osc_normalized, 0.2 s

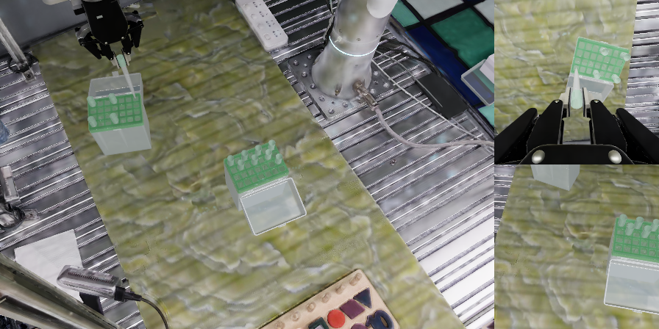R 544 -101 281, 0 0 -100, 100 -8 0, 14. Camera 615 528 1008, -23 -37 -90, -88 48 2

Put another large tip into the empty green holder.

[-0.005, -0.001, -0.051, 0.000, 0.000, 0.000, 1.00]
